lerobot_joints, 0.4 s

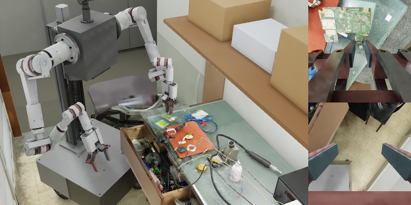R joints 114 -72 -80 -118 22 125 1, 402 -402 79, 31 2 -95, 1 -100 -2, 78. L joints -113 -90 142 -115 -22 128 33, 405 176 56, 1 1 -100, -99 12 -1, 19. Camera 1298 -1298 1292, -46 68 -56, 83 56 0
{"right_j1.pos": 113.6, "right_j2.pos": -71.7, "right_j3.pos": -80.4, "right_j4.pos": -118.3, "right_j5.pos": 22.5, "right_j6.pos": 125.3, "right_j7.pos": 1.1, "right_grip.pos": 100, "left_j1.pos": -113.3, "left_j2.pos": -89.6, "left_j3.pos": 142.4, "left_j4.pos": -115.3, "left_j5.pos": -22.3, "left_j6.pos": 127.6, "left_j7.pos": 32.7, "left_grip.pos": 24}

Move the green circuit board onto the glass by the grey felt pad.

{"right_j1.pos": 113.6, "right_j2.pos": -71.7, "right_j3.pos": -80.4, "right_j4.pos": -118.3, "right_j5.pos": 22.5, "right_j6.pos": 125.3, "right_j7.pos": 1.1, "right_grip.pos": 100, "left_j1.pos": -106.2, "left_j2.pos": -88.6, "left_j3.pos": 146.2, "left_j4.pos": -118.6, "left_j5.pos": -17.2, "left_j6.pos": 125.4, "left_j7.pos": 31.0, "left_grip.pos": 7}
